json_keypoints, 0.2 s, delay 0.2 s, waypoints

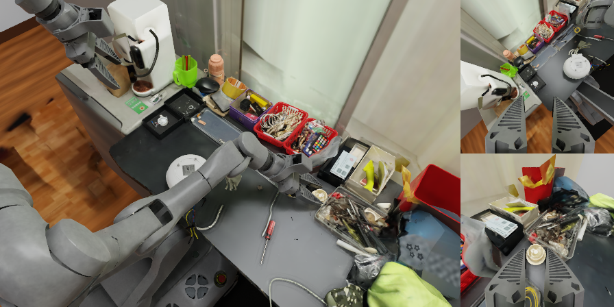R 633 -357 29, 45 -62 -64, -80 -60 1, 52. L 370 236 340, 34 -2 -94, -64 -74 -22, 74. Camera 93 -467 955, 41 38 -83, 69 -72 1
{"right": {"points": [578.0, -283.0, 106.6, 661.4, -335.3, 29.0, 603.7, -378.4, 29.5]}, "left": {"points": [328.6, 238.2, 452.7, 339.7, 200.7, 329.8, 400.0, 270.4, 350.3]}}

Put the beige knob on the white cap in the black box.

{"right": {"points": [578.0, -283.9, 106.0, 660.9, -335.6, 28.6, 607.7, -376.8, 28.4]}, "left": {"points": [328.9, 238.3, 452.9, 339.4, 200.2, 329.9, 400.6, 270.9, 350.5]}}
